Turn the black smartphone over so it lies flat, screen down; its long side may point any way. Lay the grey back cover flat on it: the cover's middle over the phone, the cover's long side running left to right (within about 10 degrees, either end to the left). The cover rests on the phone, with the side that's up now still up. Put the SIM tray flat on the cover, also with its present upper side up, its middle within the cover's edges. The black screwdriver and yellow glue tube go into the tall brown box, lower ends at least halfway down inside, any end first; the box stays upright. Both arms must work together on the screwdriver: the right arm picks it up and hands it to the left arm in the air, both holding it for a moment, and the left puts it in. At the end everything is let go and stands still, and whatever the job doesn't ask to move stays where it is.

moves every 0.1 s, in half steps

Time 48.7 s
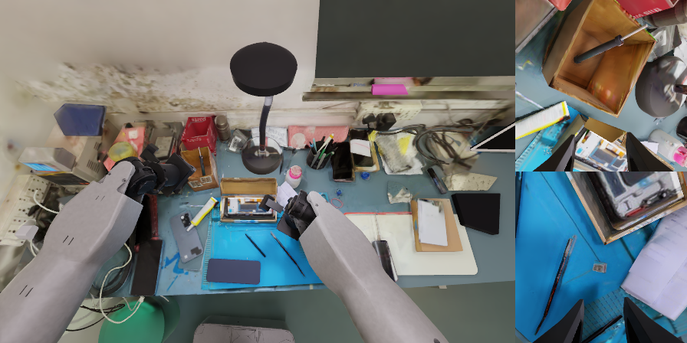C565 R522668287493600504549500587032e570592189 L449644319523588541562454563040e397597195 E500563

L490528441482442469500e434494464
L461522452487432481500
L474536444489430487500
L494548436489430485500e535542427
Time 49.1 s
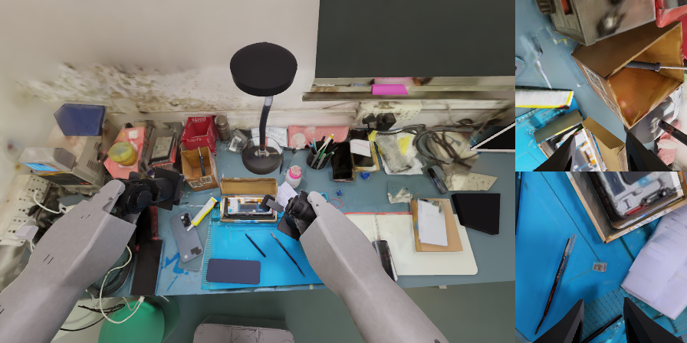C565 R523668287493600504549500587032e570592188 L440647312514588545517453587040e390598188 E500563

L515570423487432483500
L521576420485432483500
L513568429487430485500
L506560439489430485500
